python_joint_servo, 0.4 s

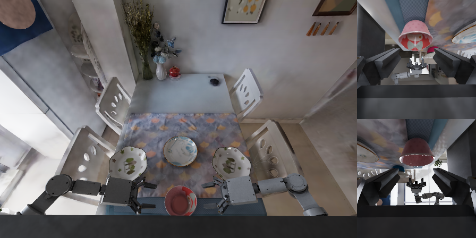R joints 80 -93 -78 -93 70 82 84, 287 -107 145, -1 88 -48, -100 -1 0, 68. L joints 102 97 -78 -106 -55 66 -107, 285 109 145, 1 -87 -49, 100 1 0, 66. Torso joints 50. Base. Camera 106 -3 871, 65 1 -76, 1 -100 -1
right.servo_j([1.390, -1.622, -1.368, -1.623, 1.215, 1.435, 1.472])
right.gripper.move(0.068)
left.servo_j([1.784, 1.691, -1.353, -1.858, -0.961, 1.147, -1.860])
left.gripper.move(0.066)
torso.move(0.050)
base.move(0.000, 0.000, 0.000)

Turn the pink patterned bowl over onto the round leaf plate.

right.servo_j([1.390, -1.622, -1.368, -1.615, 1.215, 1.432, 1.470])
left.servo_j([1.785, 1.691, -1.353, -1.852, -0.964, 1.145, -1.857])
left.gripper.move(0.068)
torso.move(0.040)
